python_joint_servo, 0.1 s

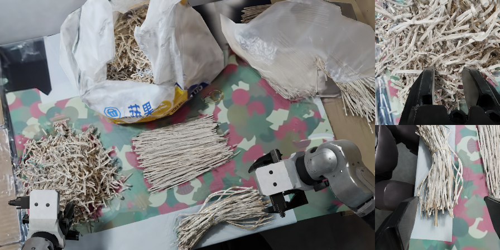R joints -7 -65 6 -32 14 27 74, 170 -131 106, -5 59 -81, 100 8 0, 69. L joints 6 26 21 -36 4 67 -47, 227 234 46, 63 -20 -75, -29 -96 1, 26. Camera 80 22 989, 26 -6 -97, -21 -98 0
right.servo_j([-0.114, -1.134, 0.106, -0.564, 0.251, 0.476, 1.288])
right.gripper.move(0.069)
left.servo_j([0.109, 0.453, 0.361, -0.622, 0.076, 1.170, -0.812])
left.gripper.move(0.026)

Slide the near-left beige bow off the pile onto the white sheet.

left.servo_j([0.124, 0.463, 0.376, -0.642, 0.069, 1.175, -0.830])
left.gripper.move(0.021)
